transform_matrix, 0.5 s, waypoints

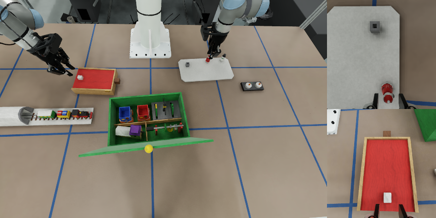R 307 -401 109, 2 34 -94, 100 -6 0, 37. L 164 358 67, 0 0 -100, -100 -5 0, 38. Camera 804 7 707, -41 7 -91, 6 100 5
right matrix: 0.060 0.998 0.020 0.307 0.938 -0.063 0.340 -0.401 0.340 -0.002 -0.940 0.109; gripper: 0.037
left matrix: 0.048 -0.999 0.000 0.164 -0.999 -0.048 0.003 0.358 -0.003 0.000 -1.000 0.067; gripper: 0.038

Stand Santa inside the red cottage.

right matrix: 0.060 0.998 0.020 0.307 0.941 -0.063 0.331 -0.401 0.332 -0.001 -0.943 0.109; gripper: 0.038
left matrix: 0.057 -0.998 -0.002 0.165 -0.998 -0.057 0.007 0.358 -0.007 0.002 -1.000 0.060
